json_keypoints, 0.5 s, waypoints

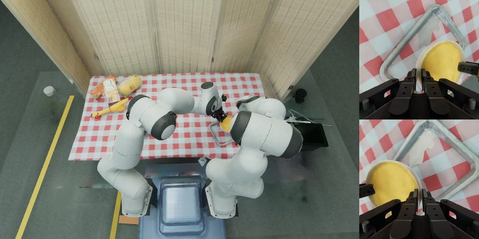R 376 -376 105, 16 34 -93, -38 -85 -37, 7. L 424 -267 110, -14 -36 -92, -38 -84 39, 9. Camera -196 -18 1246, 48 1 -88, 1 -100 -1
{"right": {"points": [357.0, -416.9, 215.9, 380.8, -365.0, 109.5, 370.5, -387.7, 99.5]}, "left": {"points": [441.0, -223.5, 220.7, 418.8, -278.7, 115.5, 429.7, -254.7, 104.5]}}

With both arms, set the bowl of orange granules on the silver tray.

{"right": {"points": [362.4, -441.8, 185.8, 383.6, -391.5, 78.3, 376.4, -409.1, 70.7]}, "left": {"points": [439.9, -245.1, 183.2, 419.0, -295.3, 75.7, 426.0, -278.2, 68.2]}}
